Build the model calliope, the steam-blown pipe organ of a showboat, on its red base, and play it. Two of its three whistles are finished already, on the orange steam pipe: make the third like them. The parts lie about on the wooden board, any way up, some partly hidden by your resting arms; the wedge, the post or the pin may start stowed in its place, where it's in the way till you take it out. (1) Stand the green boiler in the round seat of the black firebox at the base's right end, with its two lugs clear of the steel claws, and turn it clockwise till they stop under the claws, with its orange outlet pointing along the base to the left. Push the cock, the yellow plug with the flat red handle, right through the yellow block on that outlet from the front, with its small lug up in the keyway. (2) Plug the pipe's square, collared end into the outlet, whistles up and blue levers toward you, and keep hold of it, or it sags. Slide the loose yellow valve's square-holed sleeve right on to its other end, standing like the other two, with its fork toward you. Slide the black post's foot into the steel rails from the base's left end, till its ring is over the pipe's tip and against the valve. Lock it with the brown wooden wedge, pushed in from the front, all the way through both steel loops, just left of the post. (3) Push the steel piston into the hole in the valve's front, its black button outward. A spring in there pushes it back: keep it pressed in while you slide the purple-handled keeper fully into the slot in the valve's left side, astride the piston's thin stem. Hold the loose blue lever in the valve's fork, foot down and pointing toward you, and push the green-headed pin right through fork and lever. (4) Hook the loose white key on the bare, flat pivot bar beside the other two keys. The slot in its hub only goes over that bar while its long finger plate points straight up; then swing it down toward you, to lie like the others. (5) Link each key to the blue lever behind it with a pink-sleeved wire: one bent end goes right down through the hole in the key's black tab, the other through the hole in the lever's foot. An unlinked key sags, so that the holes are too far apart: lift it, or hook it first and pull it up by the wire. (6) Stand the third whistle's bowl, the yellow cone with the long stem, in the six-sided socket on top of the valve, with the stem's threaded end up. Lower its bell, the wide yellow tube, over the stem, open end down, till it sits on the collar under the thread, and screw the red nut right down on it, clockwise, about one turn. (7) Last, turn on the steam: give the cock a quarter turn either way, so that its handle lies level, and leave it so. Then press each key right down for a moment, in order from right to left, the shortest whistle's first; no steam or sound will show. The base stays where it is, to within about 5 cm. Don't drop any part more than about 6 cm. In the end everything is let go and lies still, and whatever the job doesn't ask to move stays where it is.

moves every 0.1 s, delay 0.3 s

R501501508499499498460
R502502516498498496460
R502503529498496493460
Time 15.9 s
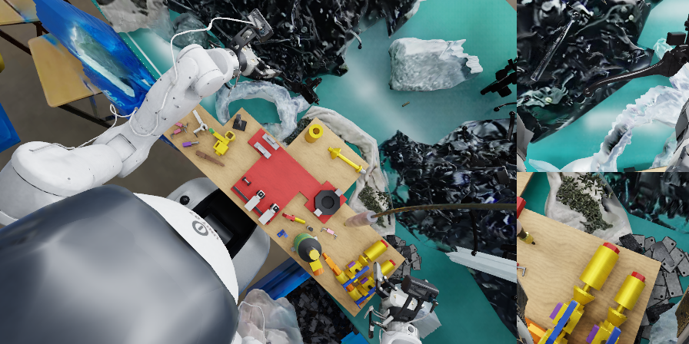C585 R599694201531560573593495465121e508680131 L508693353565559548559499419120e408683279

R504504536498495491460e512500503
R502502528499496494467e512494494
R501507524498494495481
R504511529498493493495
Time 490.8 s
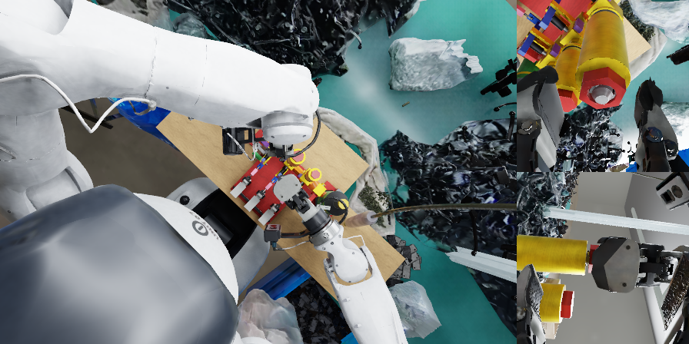C585 R511660262437498577487402487099e566620148 L513663285502600502488498599057e442561286

L500500499499480499500
L500500499499495500500
hold
hold
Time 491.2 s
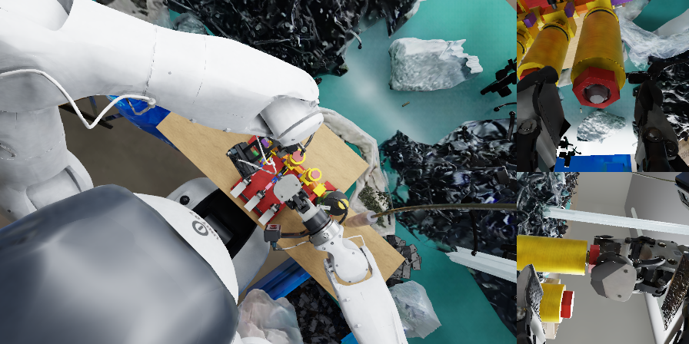C585 R511660262437498577487402487099e566620148 L513663285502600503443499582057e442561287

L501500500500500500460
L501500500500500500460
L500500500500500500460
L500500500500500500465
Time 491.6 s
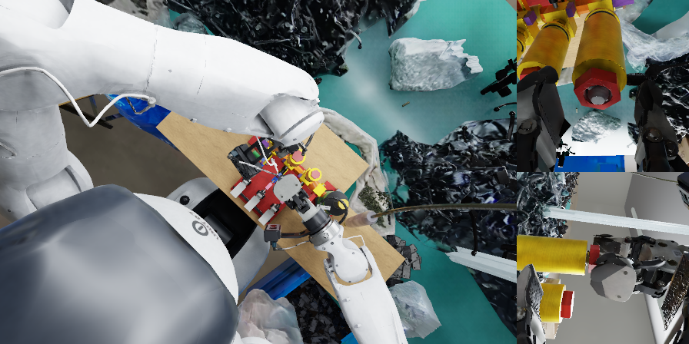C585 R511660262437498577487402487099e566620148 L513663285502600503441499581051e442561288

L500500500500500500465
L500500500500500500465
hold
hold
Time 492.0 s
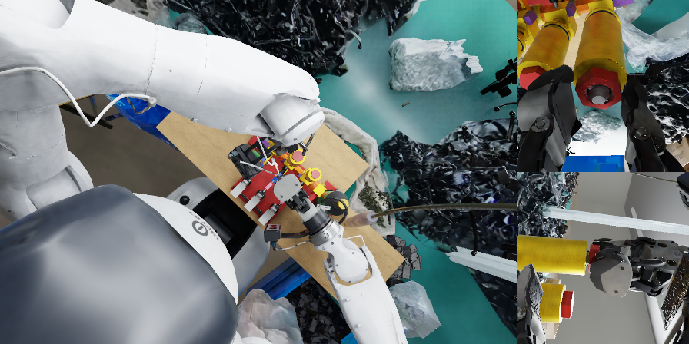C585 R511660262437498577487402487099e566620148 L513663285502600503441499581035e442561288

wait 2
L500500500500513500490
L500500500501527501490
L499500500501531501490
L499501501501531501490
L499501501501531501490
L499501500500531501490
L499500499500531501490
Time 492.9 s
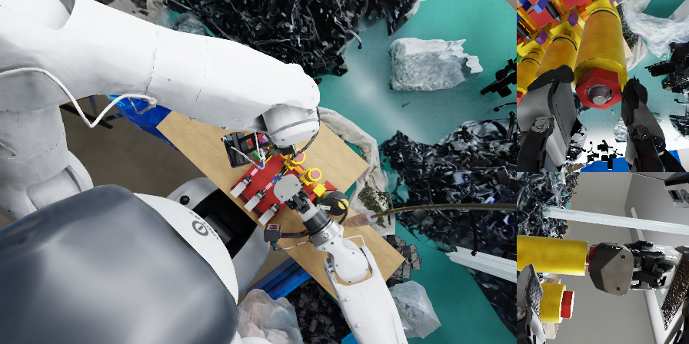C585 R511660262437498577487402487099e566620148 L513663285502600503475498597035e442562288

L499500499500531501490
L500501499500532501490e498506511
L500501499500532501490e498507512
L500501498500531500490
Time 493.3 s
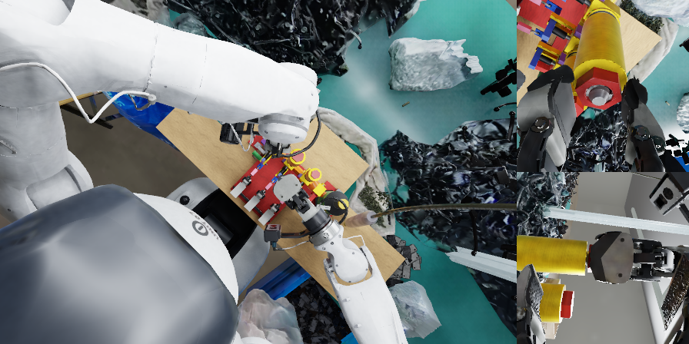C585 R511660262437498577487402487099e566620148 L513663285502600503521497598035e442562289

L500500499500531500490
L499500499500531501490
L500501499500531501490
L501501498500531501490
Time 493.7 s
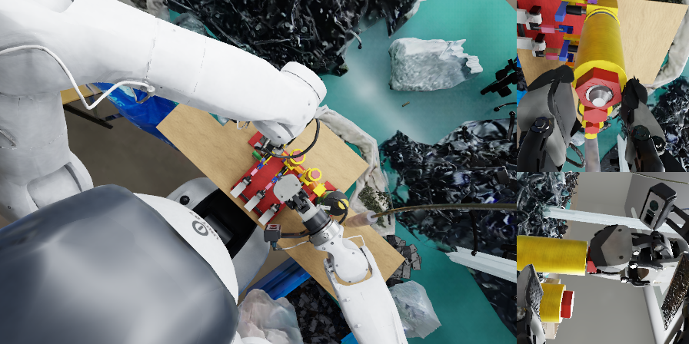C585 R511660262437498577487402487099e566620148 L513664286503600503563496577035e441564293

L501501498500531501490
L500500498499518500490
L500500498499504500490e498507509
Le499504505
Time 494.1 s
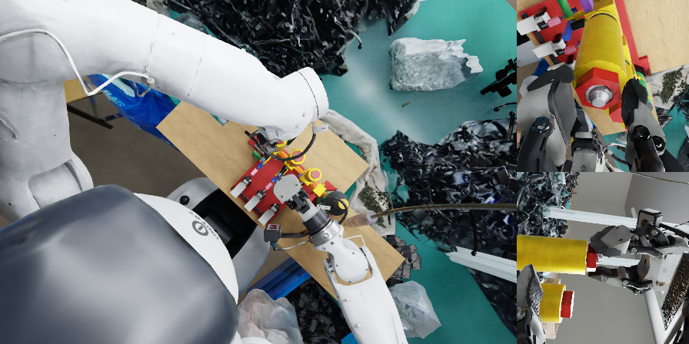C585 R511660262437498577487402487099e566620148 L513664286502600503591497540035e441567296

hold
hold
L500500500500500500526
L500500500500500500526
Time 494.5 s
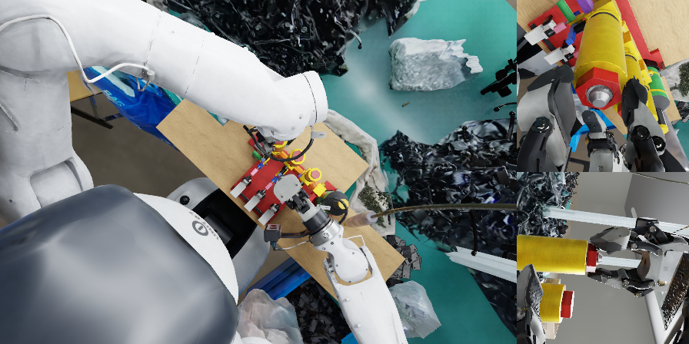C585 R511660262437498577487402487099e566620148 L513664285502600503595497532035e440570299

L500500500500500500523
L500500500500500500506
hold
hold
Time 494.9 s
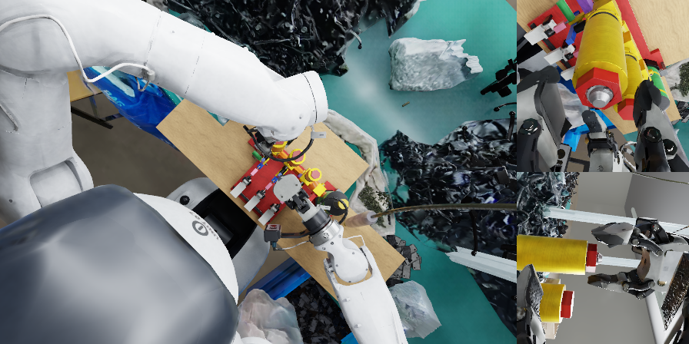C585 R511660262437498577487402487099e566620148 L513664285502600503595497532057e440570299

L500500500500486500500
L500500500500471499500
L500499504501466499500
L499499504501466500500
L499500503500466500500
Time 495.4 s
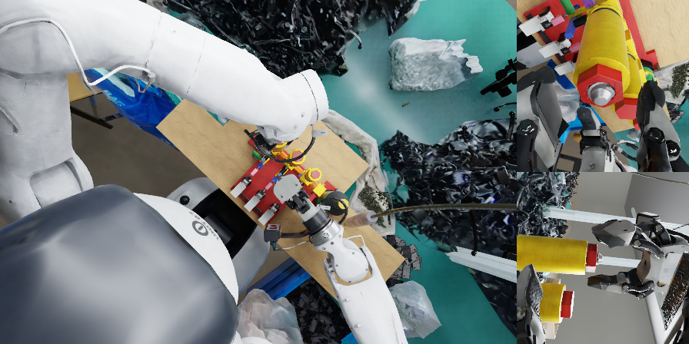C585 R511660262437498577487402487099e566620148 L513664284502600501589497545060e441569298

L499500503500466499500
L499500503501466499500
L498500502501466500500
L499500502500466500500e500501501
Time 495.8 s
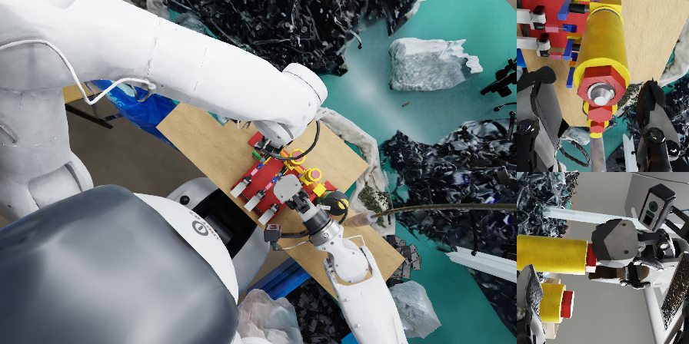C585 R511660262437498577487402487099e566620148 L513664285503600502556497583060e441565293

L499500502500466500500e499502503
L500500499499467499500
L501500500499467498500
L500500500500481499500
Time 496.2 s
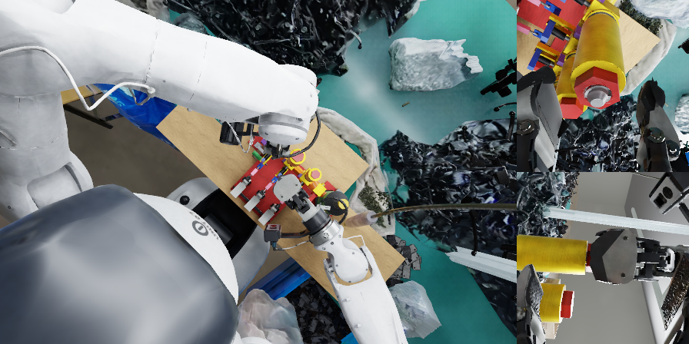C585 R511660262437498577487402487099e566620148 L513664285502600503508497600060e441564292

L500499501500495500500
L500499500
hold
L500500500500500500460
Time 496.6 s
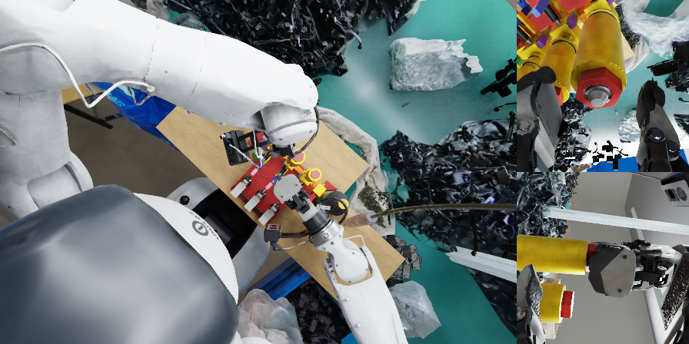C585 R511660262437498577487402487099e566620148 L513664285502600503472498596060e441564293

L500500500500500500460
L500500500500500500460
L500500500501500500464
L500500500501500500464
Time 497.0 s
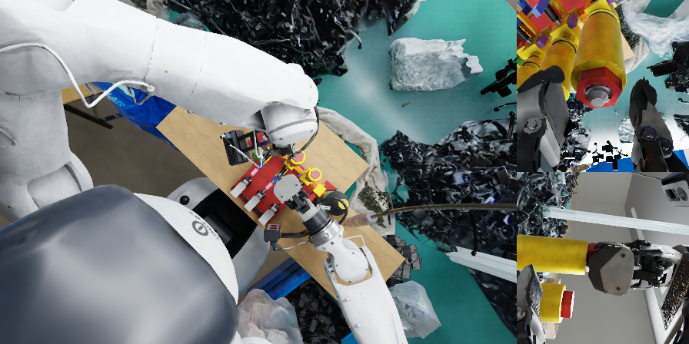C585 R511660262437498577487402487099e566620148 L513664285502600503472498596042e441564293

L500500500500500500464
hold
hold
hold
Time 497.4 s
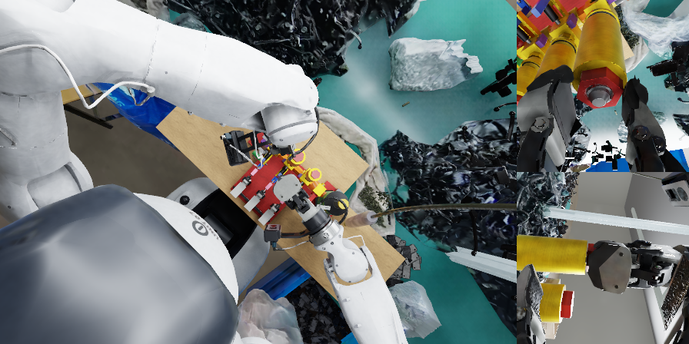C585 R511660262437498577487402487099e566620148 L513664285502600503472498596036e441564292

hold
L500500500500513500490
L500500500501525501490
L500500500501529501490
L500500500501529501490
L500500500501529501490
L500500500500529500490
L501500499500529500490
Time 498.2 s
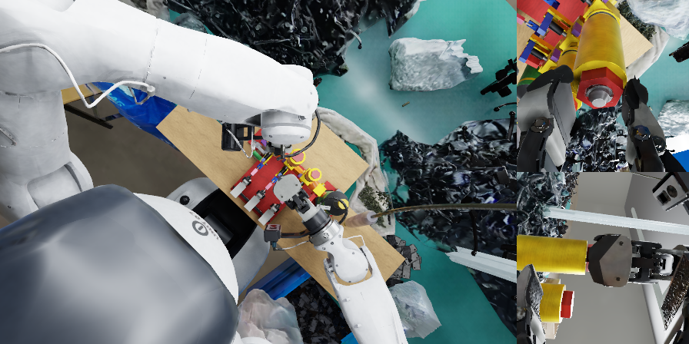C585 R511660262437498577487402487099e566620148 L513664285502600503507497600036e441564293

L501500499500529501490
L501500499501530501490
L501500500501529500490
L500499499500529500490e497508511
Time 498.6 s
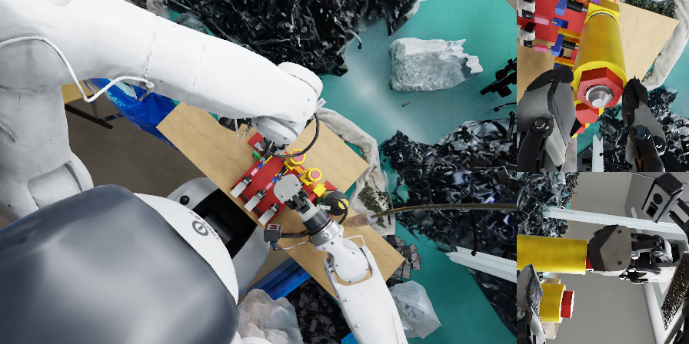C585 R511660262437498577487402487099e566620148 L513664285502600503548496588036e441565294

L500500500500529501490e498510513
L500500498500530501490
L500500498500530501466
L500501497500517500467
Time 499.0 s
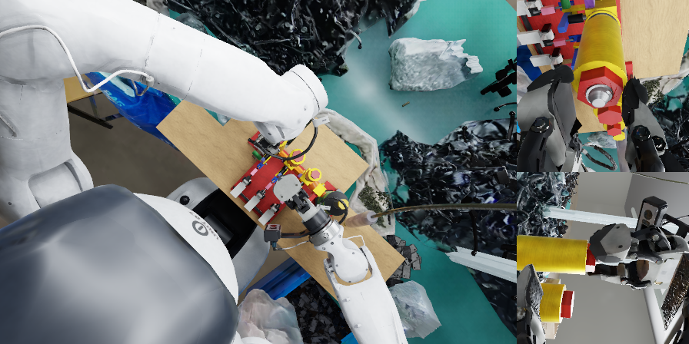C585 R511660262437498577487402487099e566620148 L513664286503600503581496559035e440568297

L500501497499505500467
L499501497499501500467
L499501497
L499501497
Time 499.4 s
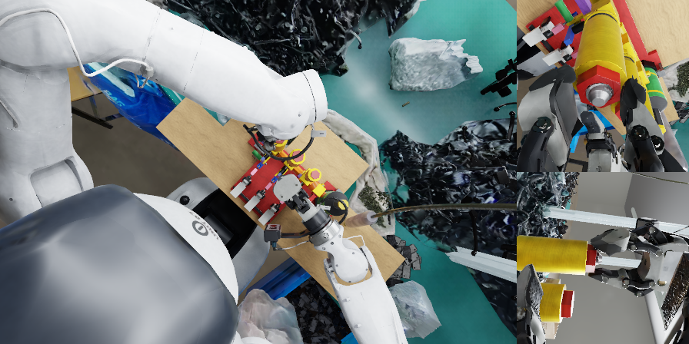C585 R511660262437498577487402487099e566620148 L513664286503600503595496532033e440571301

L499501497
L499501498
L500501498
L500501498
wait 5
L500501500500500500526
L500500500500500500526
L500500501500500500523
L500499502501500500506
L500499502
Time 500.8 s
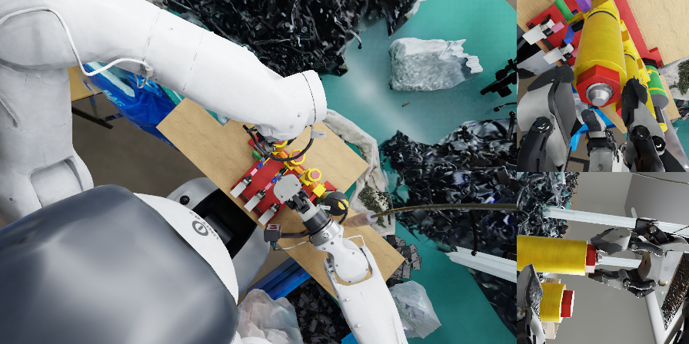C585 R511660262437498577487402487099e566620148 L513664285503600502595496531043e440571301

L501499502
L501499503
L501498503
L501498503
L501498503
L501498503
L501498503
L501499503
L501499502
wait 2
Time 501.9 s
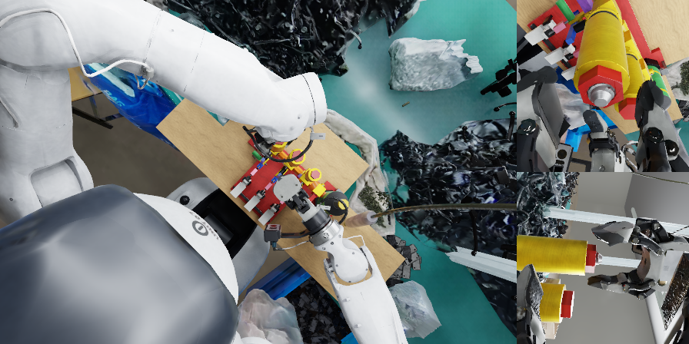C585 R511660262437498577487402487099e566620148 L513664285503600503595497530058e440571301

hold
R502501497498501502460 L500492501
R504502494497503503460 L500484501
R508504488495506506460 L501479501
R510506483494508508460 L501479501e494498502
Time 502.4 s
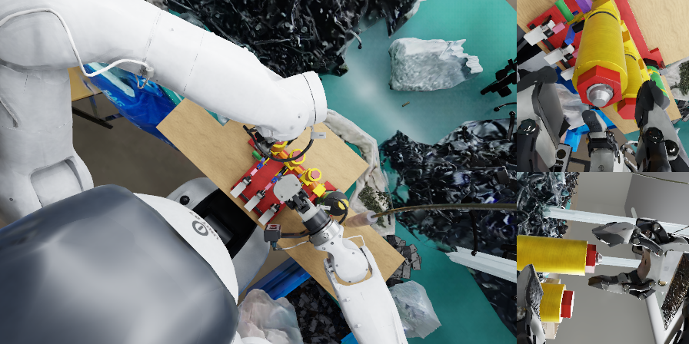C585 R512660262437498577488402487094e566620147 L513663285503600503595497531058e440571301

R514509476494509511468 L500488501499498499500e494504508
R517510472494510512482 L500498498497496499500
R513509480495508509495 L498503498497496499500
R512508479496508509500 L497503499496494499500
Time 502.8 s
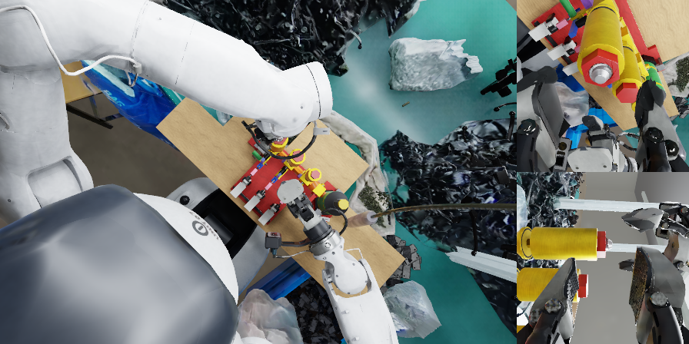C585 R515662257444498583496400495036e562622139 L513656286503600503595496531058e438569300

R515510474496509512500 L495503500495491499500e491508512
R513510479497508510500 L496502500496493499500e493509512
R512510481496509510500 L495499499494491498500
R514511478495511513500 L494497499492486498500
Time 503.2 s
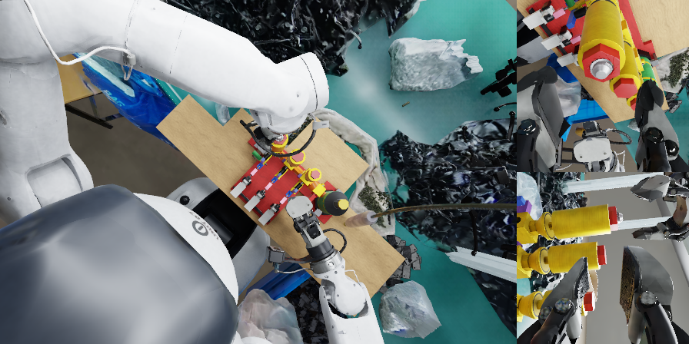C585 R521666248454497589510400501025e553625126 L512656285505600499592496539058e435570303

R513512479495513515500 L493493503491484498500
R510511484495513514500e483495486 L493490504491484497500
R507511488496513515500e491493493 L494487505491483497500
R505512490496512515500 L494486505491483497500
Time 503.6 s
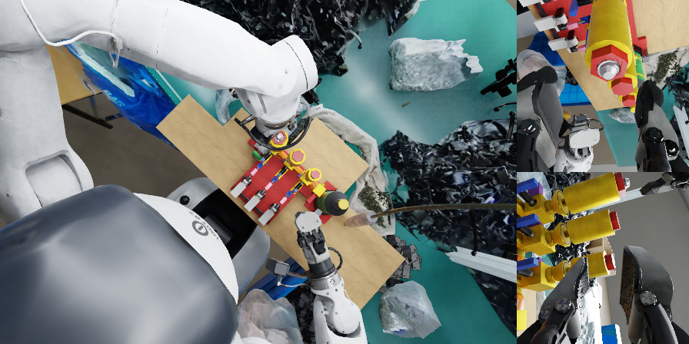C585 R527670239468496595526404504025e543628115 L511655285508599490584498554058e430572307

R503513493497512515500 L496485507492484497500e477504509
R503512495498512515500 L497485507491484497500e478505508
R500515497498511516500 L500485506490484497500
R500515498498511516500 L501486507491483497500
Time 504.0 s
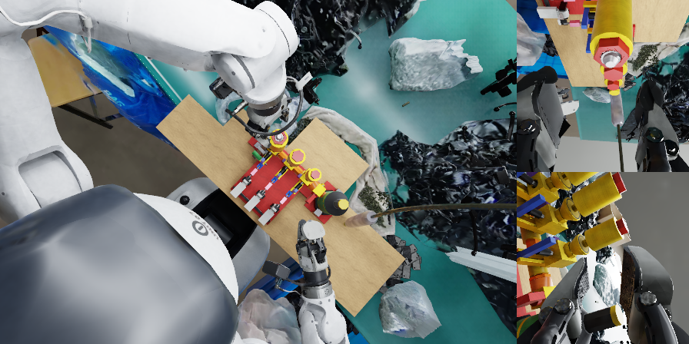C585 R531674235487496599546411502025e539627112 L508650287516597480568504573058e422572309

R499516500498511516500 L503489509492483497500
R499515501499511516500 L505491508491484497500
R497517502499510516500 L508496508491484497500
R495518503499509515500 L511500509491483497500
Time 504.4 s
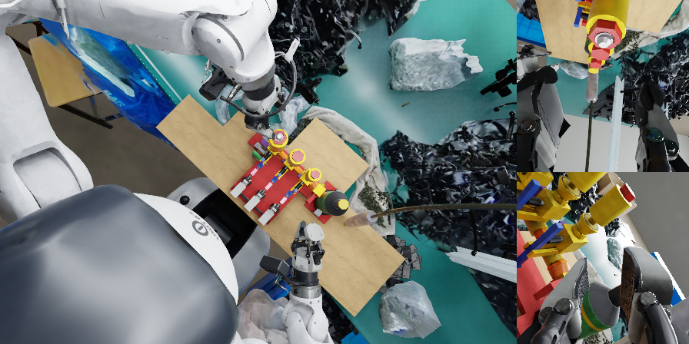C585 R533680234506497600564423494025e544627116 L509644290526593473549512586058e414573311

R494519503499510516500 L511505508492485498500
R499521502500513518500 L511507506493488498500
R500524502500516521500e479541489 L509507505495491499500
R502529502499519523500e472547486 L507507504496493499500
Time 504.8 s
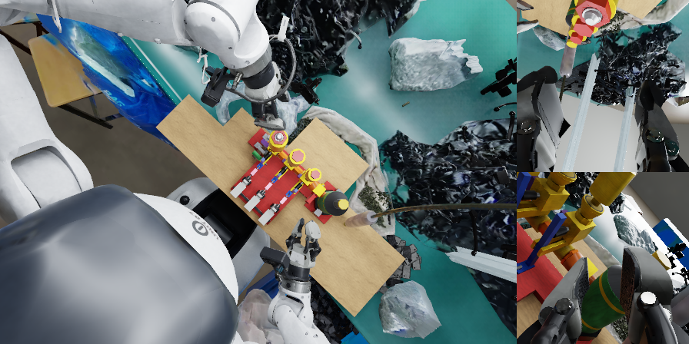C585 R534685235519501598576437485025e554630127 L513642293537587469529521593058e411575313

R506533502499522526500e466551484 L504505502498496499500e500507504
R509536501498524528500e461552483 L500503500
R511537499497525528500e457551483
R511536498497524527500e455547485
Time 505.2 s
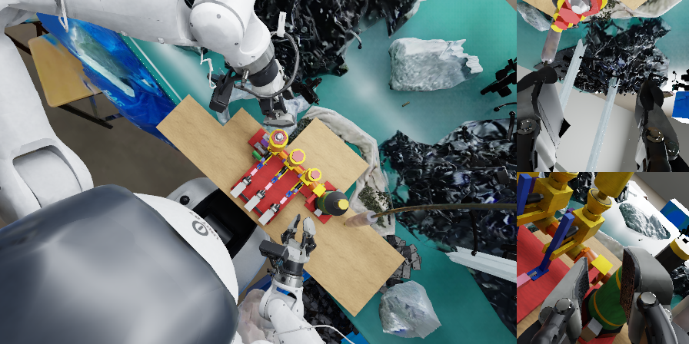C585 R533689237527503596583448479025e551638126 L516644295543585468518527595058e411577314

R507531499497521522500e459539490
R504523503498516517500
R503516506499512514500
R503513505499510511500
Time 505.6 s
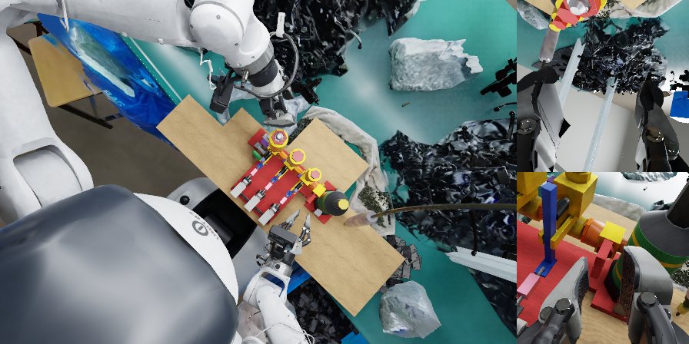C585 R535701239549518586586475456025e539654123 L516645295543584468517527595058e410578315

R503511504499509509500
R502506502500505505500
R502504501500504504500
R502506501499504504500e478510497
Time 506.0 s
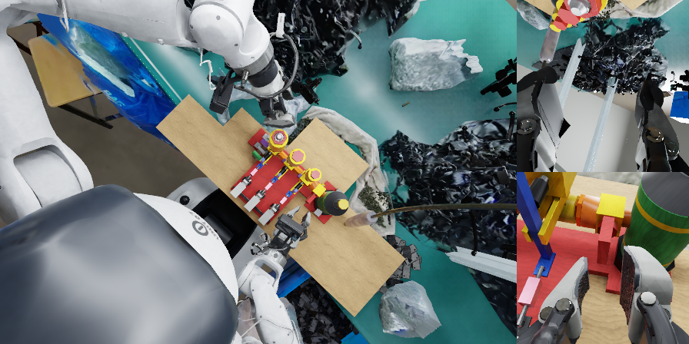C585 R536707241558530576581489443025e529664123 L516645295543584468517527595058e410578315

R502506502499505505500e473511498
R502507501499505505500
R501506502499505505500
R502506502499505505500e478510502
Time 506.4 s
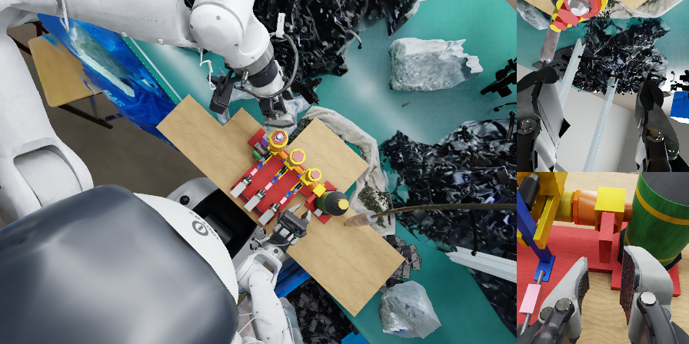C585 R537709242560534572578494438025e522669123 L516645295543584468517527595058e410578315

R501503502500503503500e475507499
R502503498
R501502499
hold
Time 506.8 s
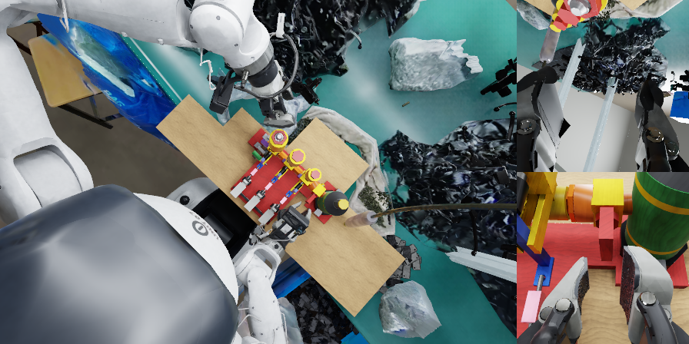C585 R537711243562539568575498433025e515672124 L516645295543584468517527595058e410578315

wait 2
R504500505499501499500
R508499509499502498500
R507498509e483510507
R506500507e476508503
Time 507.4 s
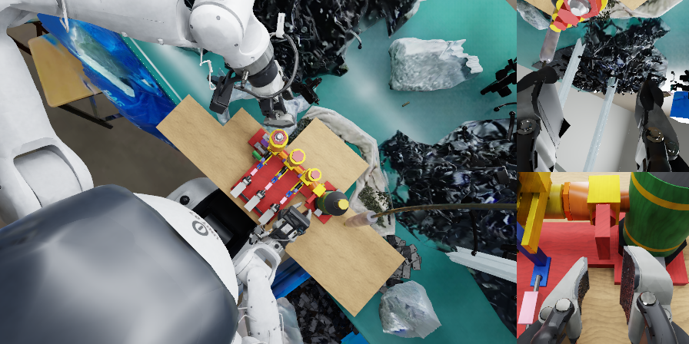C585 R538712243563540567574498432025e511673124 L516645295543584468517527595058e410578315

R506504503
R506504503
R503502502e481504502
R503501502e475504502
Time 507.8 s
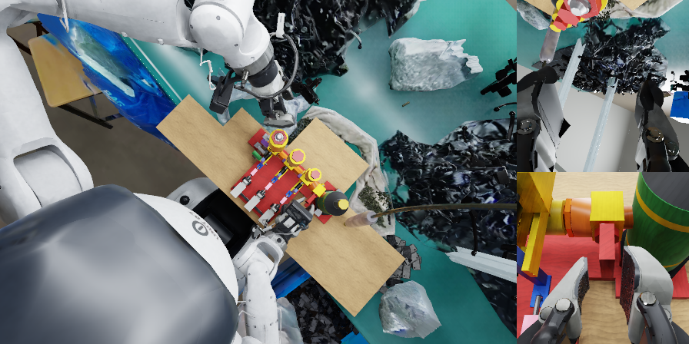C585 R540712246564539566573497432025e506676126 L516645295543584468517527595058e410578315

R504504500
R505504502
R504503503e486504505
R502501502e486503504
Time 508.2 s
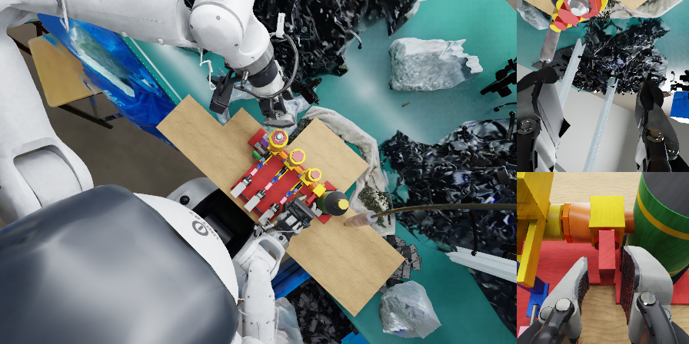C585 R542712247564539566573497432025e500678127 L516645295543584468517527595058e410578315

R501502499
hold
hold
R501500499500501500475
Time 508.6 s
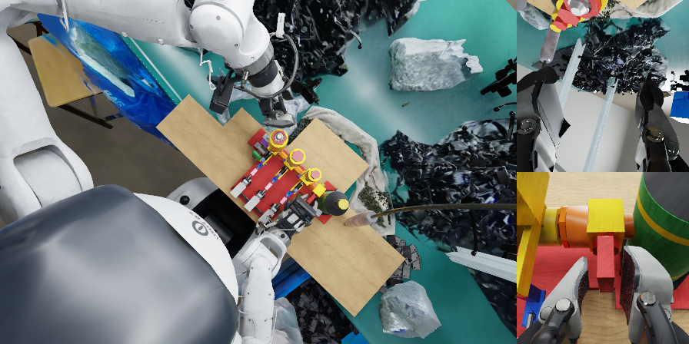C585 R543713248564539566573497431025e497679128 L516645295543584468517527595058e410578315

R501500499500501500475
R500500500500500500487
R500500500500500500489
R500500500500500500489
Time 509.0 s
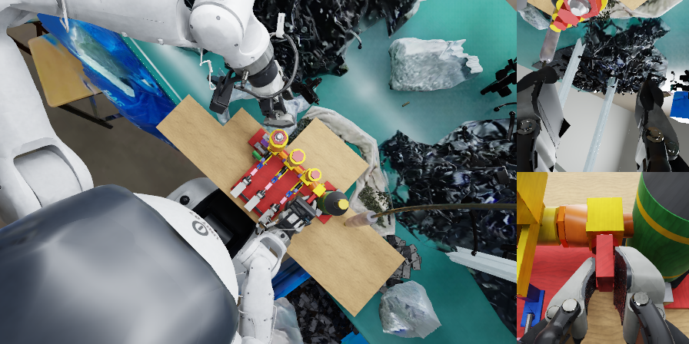C585 R543713248564539566572497431013e496679128 L516645295543584468517527595058e410578315

R500500500500500500489
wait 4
R501500500505500506490
R501500500511500512490
R501500499513501514490
R501500499513501514490
R501500499513500514490
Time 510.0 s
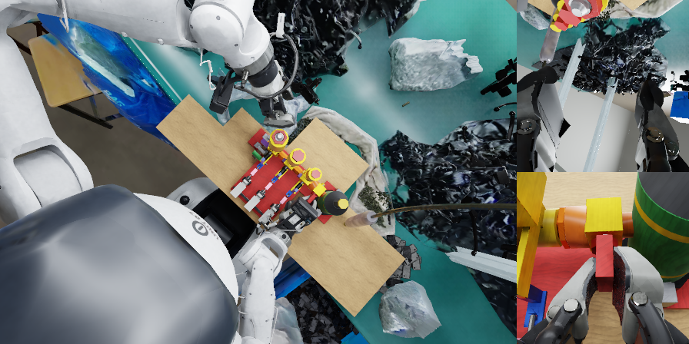C585 R543713249562539568572505431012e495678128 L516645295543584468517527595058e410578315

R501500499513500514490
R501500499514501514490e484496498
R501500499514501514490e484497499
R501500498513501514490
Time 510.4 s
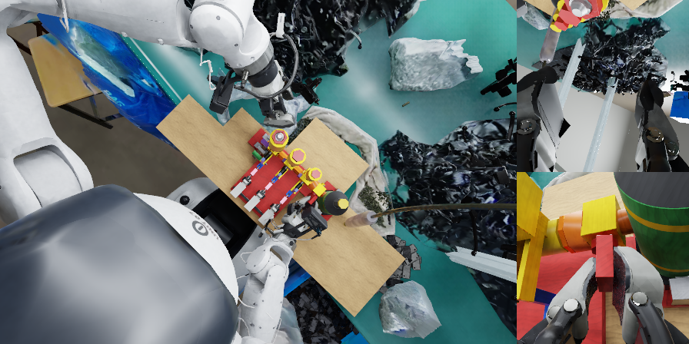C585 R543713249554537575568533435012e491676125 L516645295543584468517527595058e410578315

R501500498513500514490
R502500499513500514490
R502500499513501514490
R501500499513501514490
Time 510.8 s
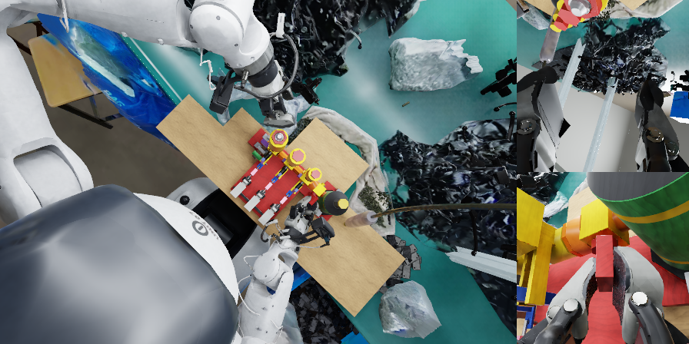C585 R543713249547532582558559444012e487675125 L516645295543584468517527595058e410578315

R501501499514501514490
R502501499514501514490
R502501499513500514490
R502500499513500514490
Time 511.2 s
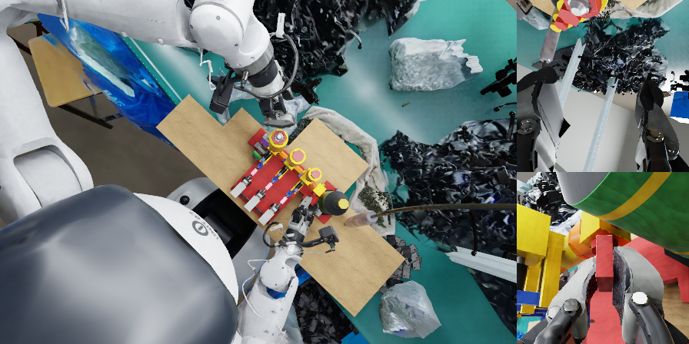C585 R542713249541524588544579458012e485675125 L516645295543584468517527595058e410578315

R502501499513501514490e494503506
R501501499513501514490e493504508
R502501499513501514490
R502501499513500514490
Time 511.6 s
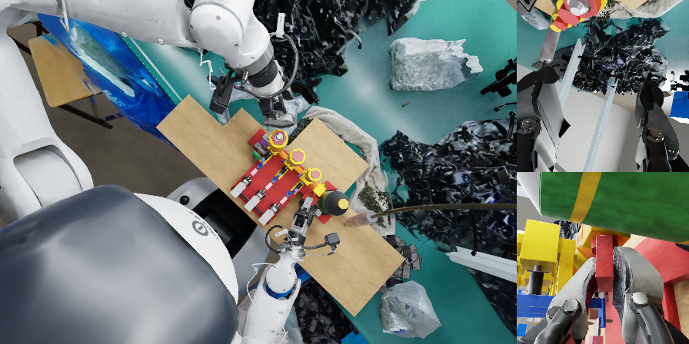C585 R542713249537514592526593475012e484675126 L516645295543584468517527595058e410578315

R502501499513500514490
R502501499507501508490
R502502500
R502501499
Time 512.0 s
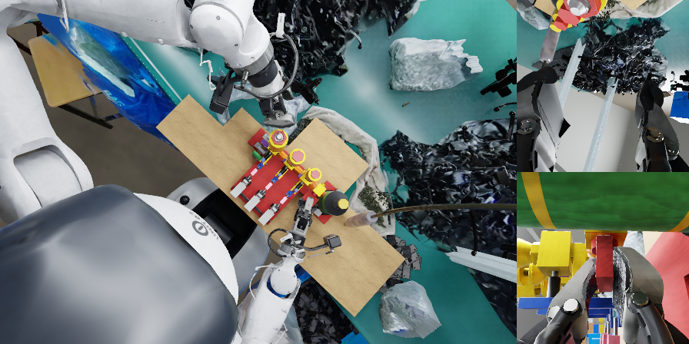C585 R542713249535504594505600494012e483677129 L516645295543584468517527595058e410578315

R501501499
R501501499
R501501499
R501501499
R501501499
R501501499
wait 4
R501500500500500500514
R500500500500500500512
R500499500500500500510
R498498501
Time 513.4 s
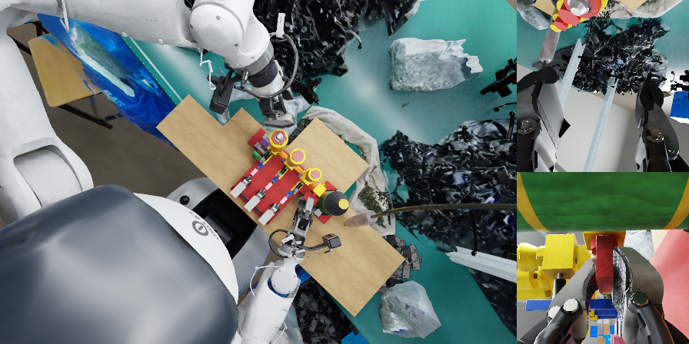C585 R542713249536502593501600498012e483678129 L516645295543584468517527595058e410578315

R498497502
R498496503
R498496503
R498496502
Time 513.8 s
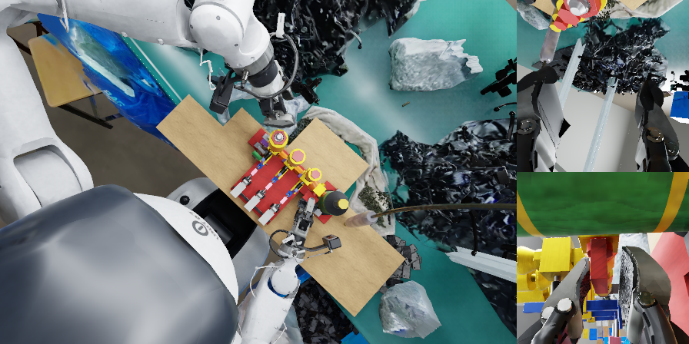C585 R543714249537503593500600497022e482677129 L516645295543584468517527595058e410578315

R498496502
R498496503
R497496503
R497496503
R497496503
R497496503
R497496503
R498496502
R499497501
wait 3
R497500494
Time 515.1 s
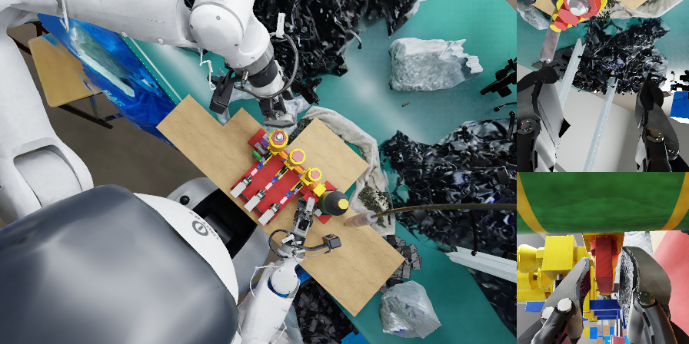C585 R542713249536502593501600498023e482677129 L516645295543584468517527595058e410578315

R495500488
R495502487
R498501492
R498500493
R498500493
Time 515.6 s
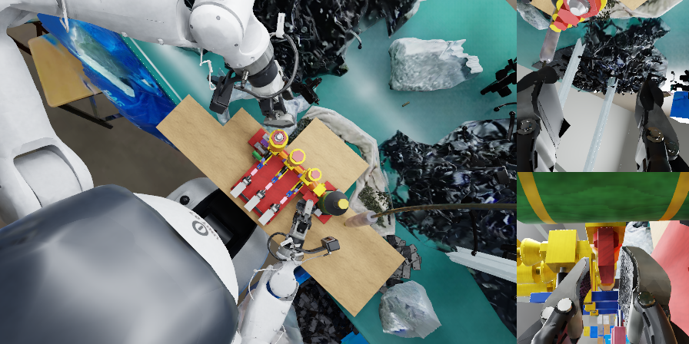C585 R541713247536501593501600498023e482676128 L516645295543584468517527595058e410578315

R498501493
R498501493
R498500493
R498500494
